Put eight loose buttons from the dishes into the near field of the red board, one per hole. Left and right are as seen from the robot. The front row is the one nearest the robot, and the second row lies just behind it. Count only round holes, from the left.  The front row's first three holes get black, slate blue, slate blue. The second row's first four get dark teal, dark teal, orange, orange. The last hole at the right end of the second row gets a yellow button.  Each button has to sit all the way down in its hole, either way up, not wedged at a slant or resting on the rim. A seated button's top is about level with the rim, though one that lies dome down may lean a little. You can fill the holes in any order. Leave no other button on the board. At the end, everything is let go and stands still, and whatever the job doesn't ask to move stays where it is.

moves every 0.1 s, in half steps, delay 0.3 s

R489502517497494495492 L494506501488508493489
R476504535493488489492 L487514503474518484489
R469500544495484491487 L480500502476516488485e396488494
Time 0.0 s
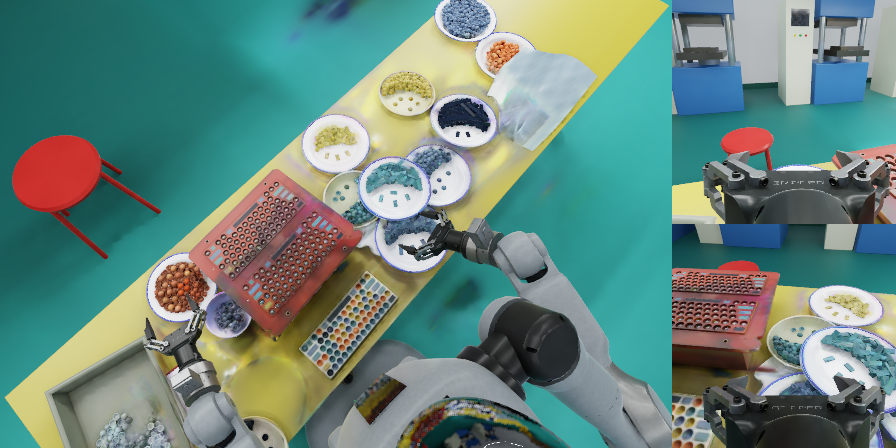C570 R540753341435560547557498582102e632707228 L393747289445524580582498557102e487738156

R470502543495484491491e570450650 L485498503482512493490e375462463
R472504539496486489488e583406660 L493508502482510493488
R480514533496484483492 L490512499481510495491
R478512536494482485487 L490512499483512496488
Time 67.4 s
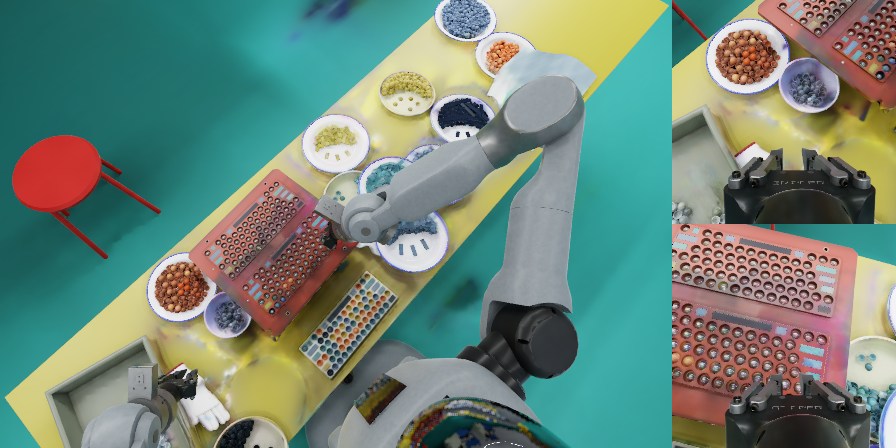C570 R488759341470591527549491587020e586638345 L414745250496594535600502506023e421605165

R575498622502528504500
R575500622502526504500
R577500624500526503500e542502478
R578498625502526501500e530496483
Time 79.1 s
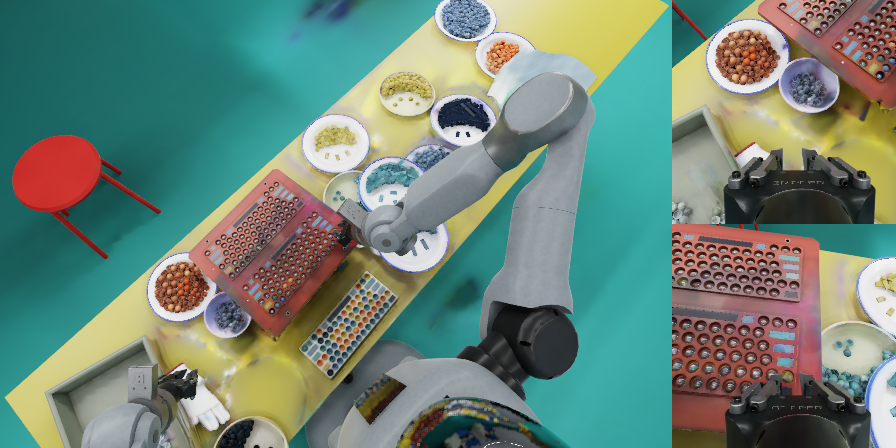C570 R495765344466587537558489580021e584634345 L414745250496594535600502506023e421605165

R508502509
R503504505
R500506503
R499508502
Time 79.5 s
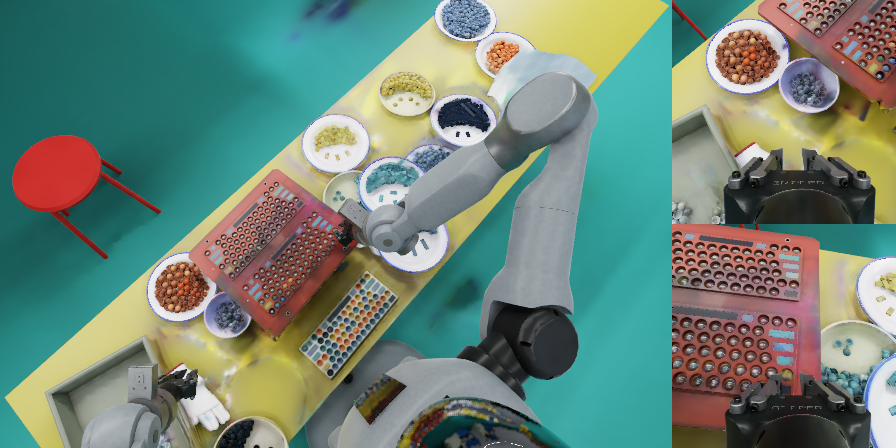C570 R496764344466587536558489580021e584634345 L414745250496594535600502506023e421605165

R499504502
hold
hold
hold
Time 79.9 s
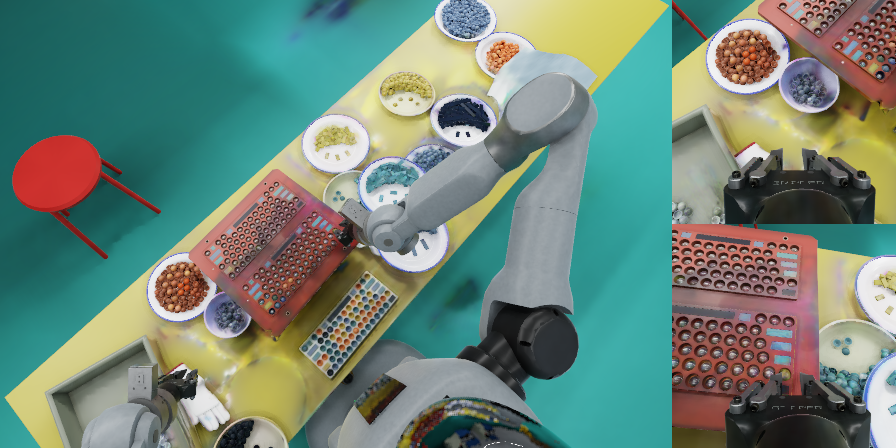C570 R496765345466587537559489580021e585634345 L414745250496594535600502506023e421605165

R502480510497498500500
R506460518497496500500
R511460546497484500500
R515476560494470498500
R522488580497470495500
R520492579497472495500
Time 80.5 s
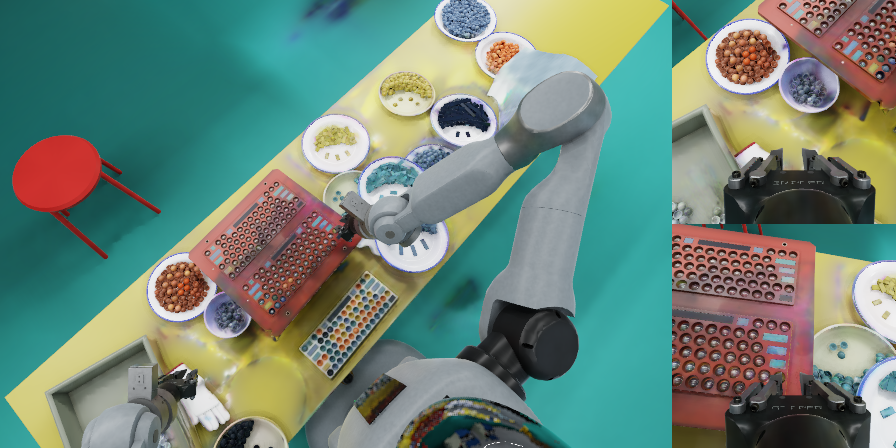C570 R497761346465588533554490584021e590632343 L414745250496594535600502506023e421605165

R521496575497472495500
R519498573497472495500
R519506573498472493500
R520514576498470493500e447482511
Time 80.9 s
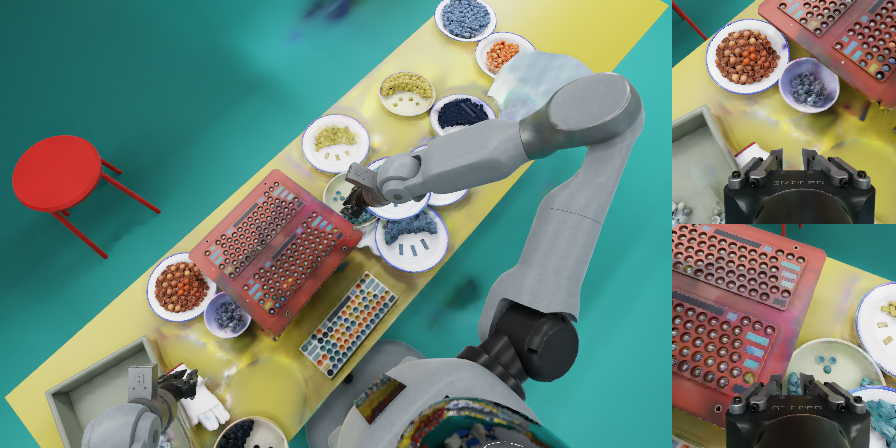C570 R499759357461590519531493595021e597628339 L414745250496594535600502506023e421605165

R519546565498474493504e435504522
R520572561501478493500
R514582533499486494500
R506574521500494497500
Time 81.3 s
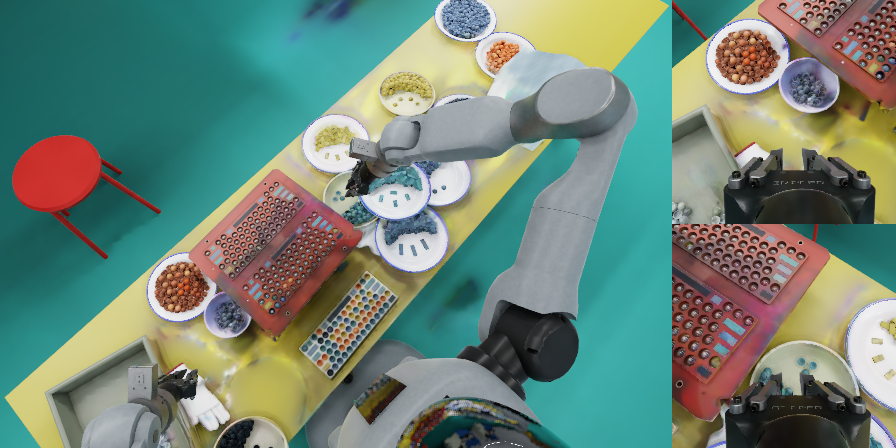C570 R502762370461592507508495600021e591627341 L414745250496594535600502506023e421605165

R501556506
R502540504501498498500
R499518504
R497504503
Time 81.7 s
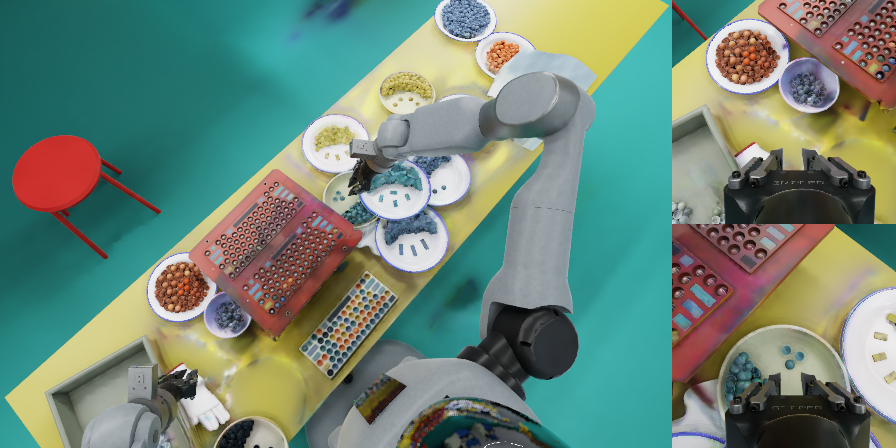C570 R505778376464593503499496600024e581633345 L414745250496594535600502506023e421605165

R497498503
Re507506501
hold
hold
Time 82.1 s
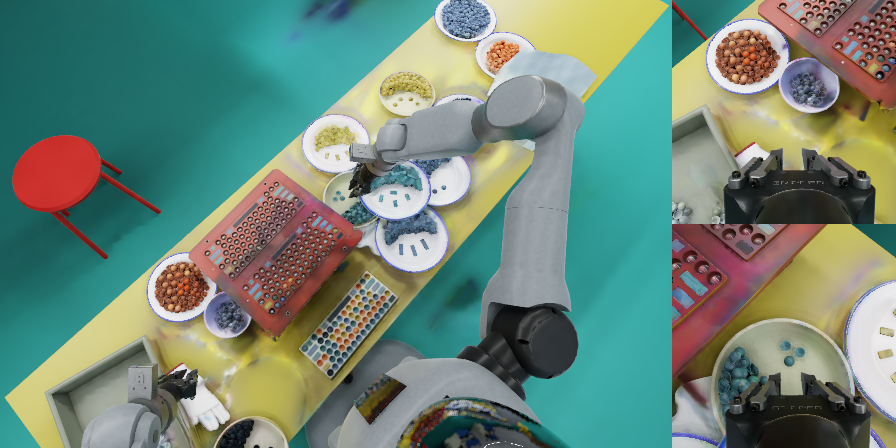C570 R505780376464593504498495600024e579636346 L414745250496594535600502506023e421605165

hold
hold
R487514500498514499500
R473526498498528499500
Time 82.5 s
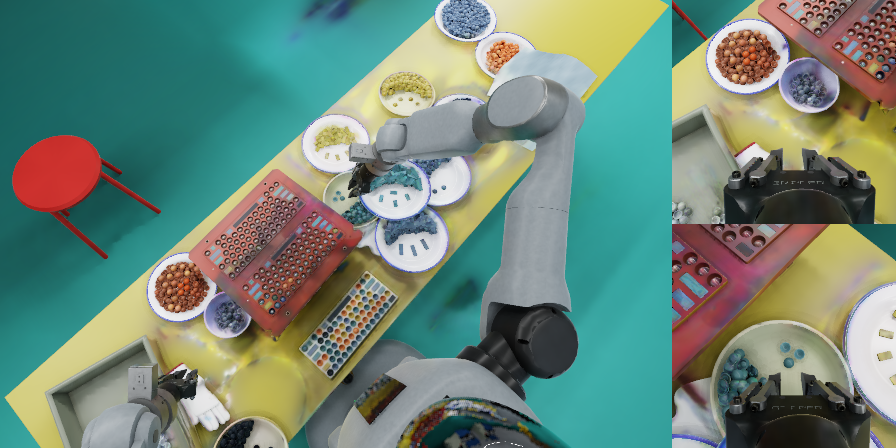C570 R504780376464593504498495600024e579637346 L414745250496594535600502506023e421605165

R473530495499522502500
R478530492499514502500
R490526497500508500500
R494518498
R497508500
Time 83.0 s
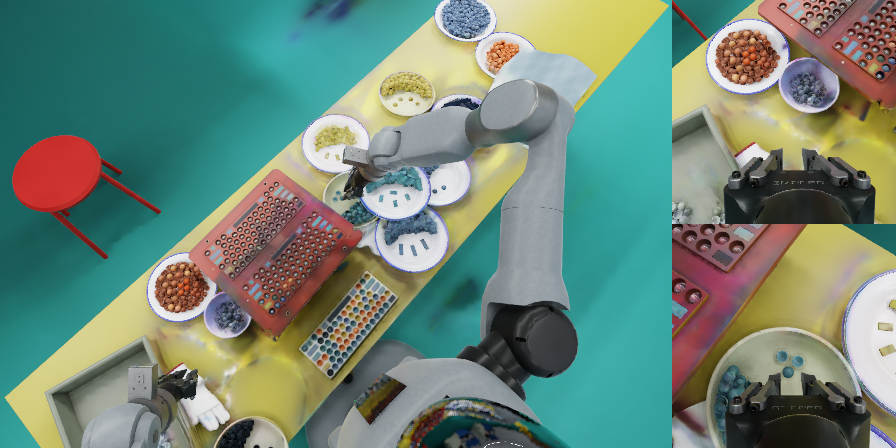C570 R501785377465593509514496599024e578640347 L414745250496594535600502506023e421605165

hold
hold
hold
R498502499500500500484
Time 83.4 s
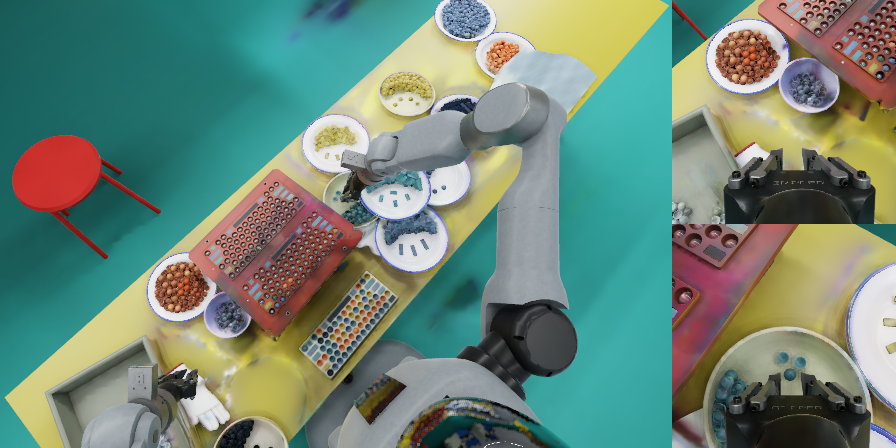C570 R500788376465593510516496599024e576642348 L414745250496594535600502506023e421605165

R498502499500500500484
R500500497500500500489
R500500500500500500494
R500500500500500500494
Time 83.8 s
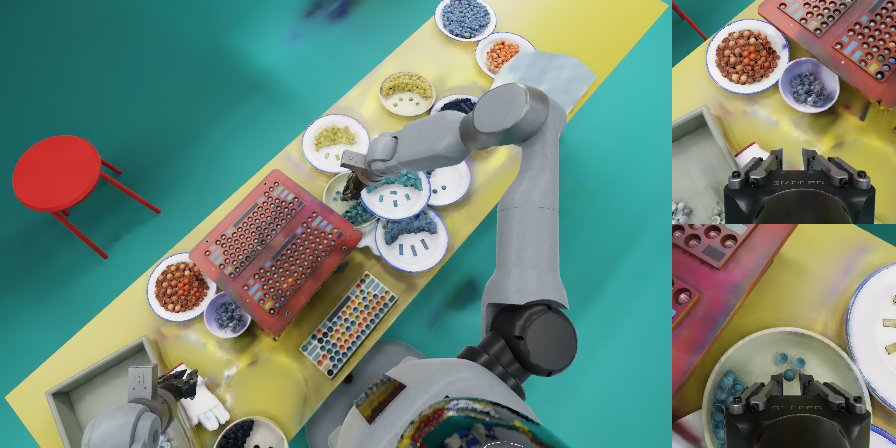C570 R500788376465593510516495599015e576642348 L414745250496594535600502506023e421605165

R500500500498500499494
R500474497
R500448497
R496408502
R499384502
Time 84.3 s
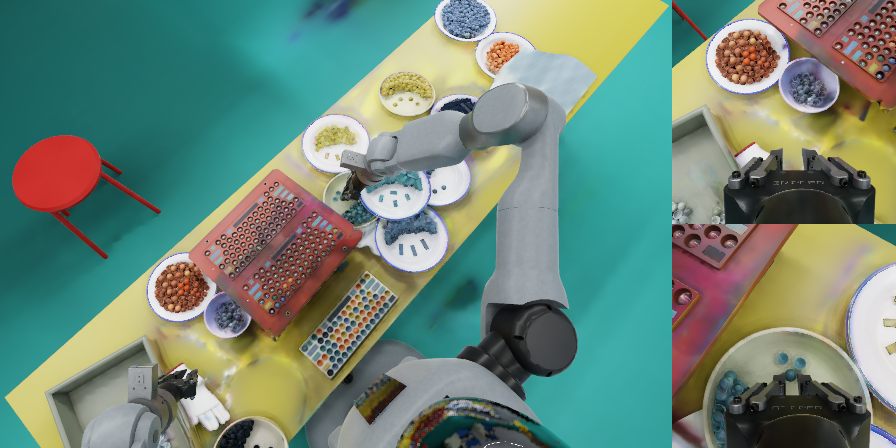C570 R500787376466594509516496599015e577640347 L414745250496594535600502506023e421605165

R484378479
R472386453503500503490
R452432413
R437474388503498503490
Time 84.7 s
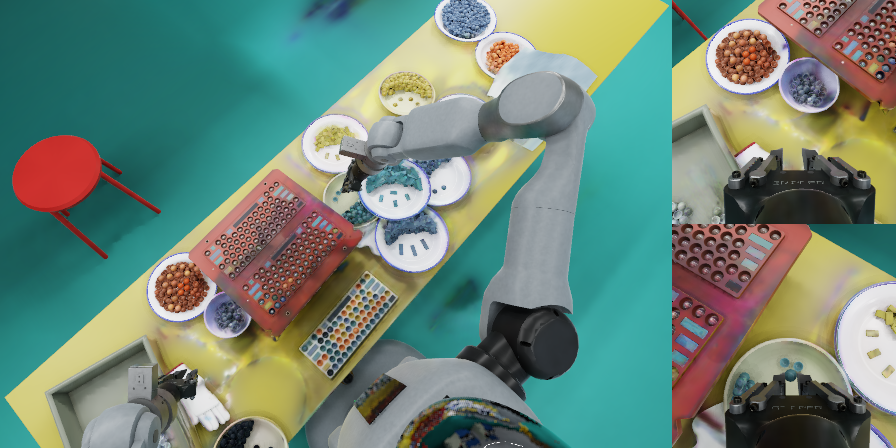C570 R499769375466594509516496599015e583632345 L414745250496594535600502506023e421605165

R434496370e438472500
R435500368501498498490e419470500
R439500376
R436502371503496500490
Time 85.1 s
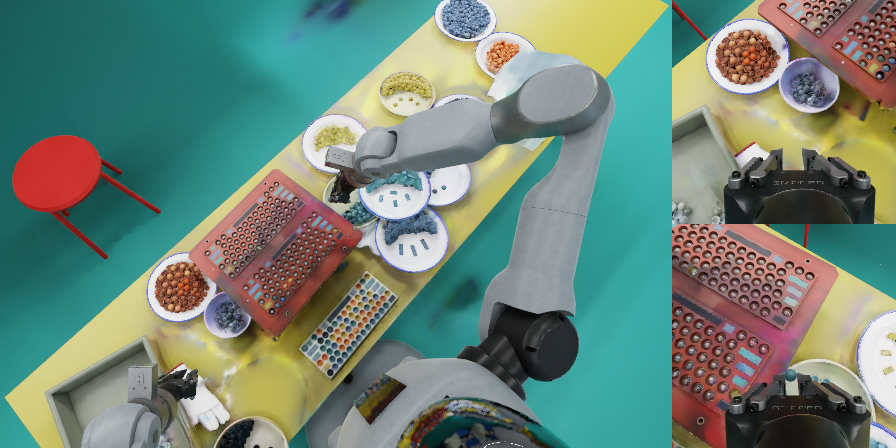C570 R489758358465593512518494598015e583625342 L414745250496594535600502506023e421605165

R434502372
R436502371501496498490
R439502379
R438502383503498500490
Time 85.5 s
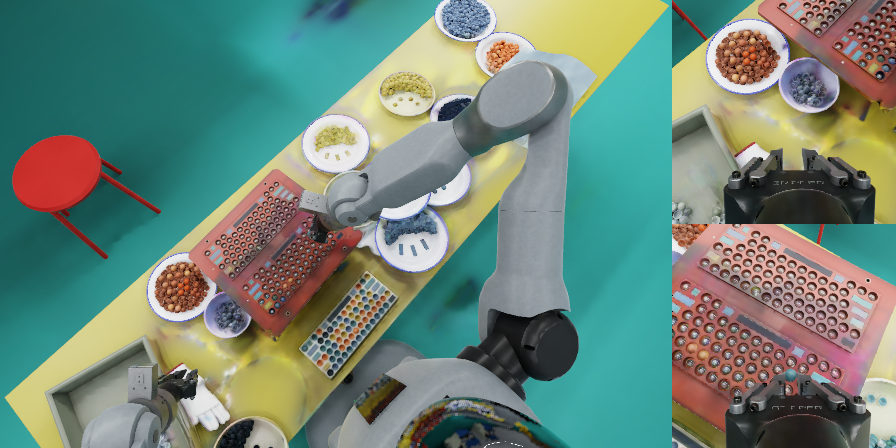C570 R476758334466593514518491598015e566621342 L414745250496594535600502506023e421605165

R450508404
R457512417
R471516447e453536497
R477514465e471540504
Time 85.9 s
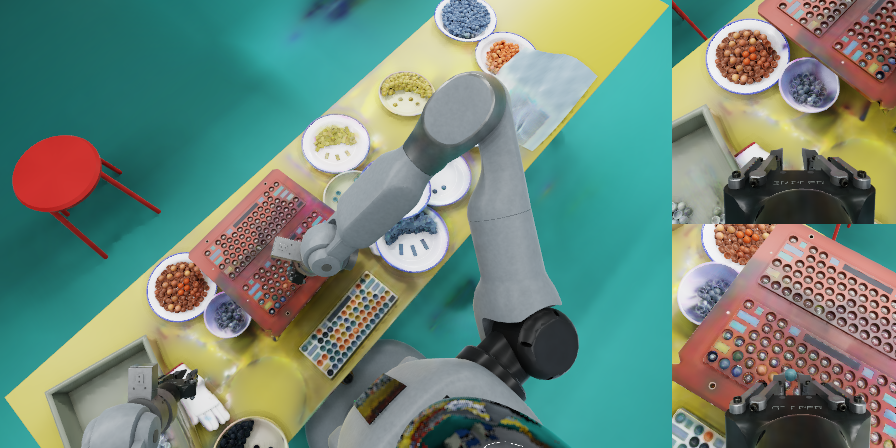C570 R463759308466593516518490598015e544624339 L414745250496594535600502506023e421605165

R487510484
R491502495
R496498505
R497498503
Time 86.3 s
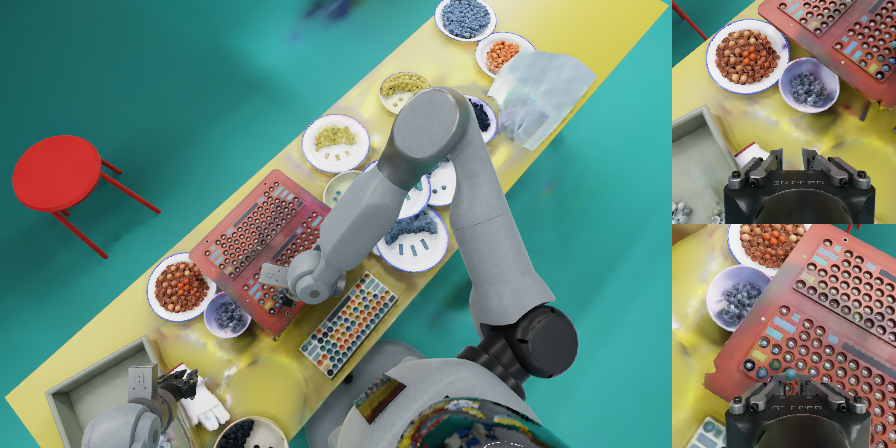C570 R459762300467593515517490598015e536629338 L414745250496594535600502506023e421605165

R497498503
R497498503
R497498503
R497498503
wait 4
R500508500
R500518500
R503520500
